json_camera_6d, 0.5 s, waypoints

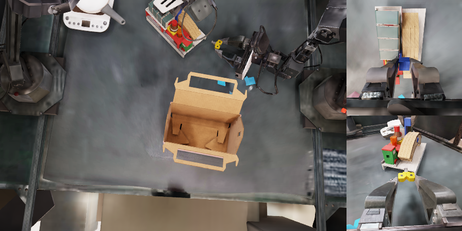R 150 -219 938, -89 -38 27, 44 -87 23, 28. L 13 -313 893, 1 24 97, 75 -65 15, 17. Camera 928, 1 -20 -98
{"right": {"position": [0.150, -0.219, 0.938], "rotation": [-0.146, -0.319, -0.936, 0.437, -0.870, 0.229], "gripper": 0.028}, "left": {"position": [0.013, -0.313, 0.893], "rotation": [-0.667, -0.722, 0.184, 0.745, -0.649, 0.152], "gripper": 0.017}}

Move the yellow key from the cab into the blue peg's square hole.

{"right": {"position": [0.160, -0.237, 0.925], "rotation": [-0.182, -0.285, -0.941, 0.335, -0.918, 0.214], "gripper": 0.000}, "left": {"position": [0.018, -0.310, 0.882], "rotation": [-0.361, -0.904, 0.230, 0.932, -0.354, 0.073], "gripper": 0.000}}
